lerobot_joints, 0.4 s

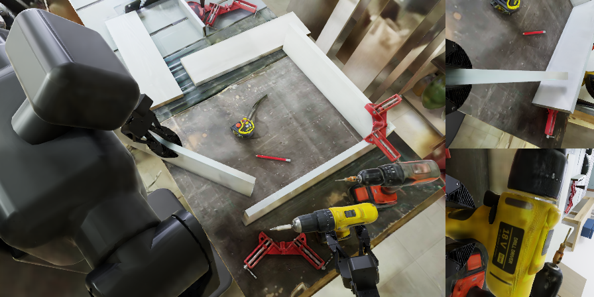R joints 7 -24 -30 -79 1 -23 78, 402 -371 93, 58 70 -42, 81 -50 30, 44. L joints 48 30 -9 -155 -21 41 -46, 193 72 102, 32 -66 -68, -90 -43 0, 19. Camera 52 -307 950, 27 32 -91, 77 -64 0
{"right_j1.pos": 7.1, "right_j2.pos": -23.9, "right_j3.pos": -29.8, "right_j4.pos": -79.4, "right_j5.pos": 0.8, "right_j6.pos": -23.0, "right_j7.pos": 78.4, "right_grip.pos": 42, "left_j1.pos": 47.7, "left_j2.pos": 29.9, "left_j3.pos": -9.2, "left_j4.pos": -154.6, "left_j5.pos": -20.6, "left_j6.pos": 40.8, "left_j7.pos": -46.1, "left_grip.pos": 18}

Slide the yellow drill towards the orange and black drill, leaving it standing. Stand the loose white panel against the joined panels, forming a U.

{"right_j1.pos": 10.7, "right_j2.pos": -21.0, "right_j3.pos": -32.2, "right_j4.pos": -87.2, "right_j5.pos": 2.3, "right_j6.pos": -17.2, "right_j7.pos": 75.3, "right_grip.pos": 0, "left_j1.pos": 47.7, "left_j2.pos": 30.3, "left_j3.pos": -8.9, "left_j4.pos": -159.3, "left_j5.pos": -21.5, "left_j6.pos": 45.3, "left_j7.pos": -48.0, "left_grip.pos": 0}
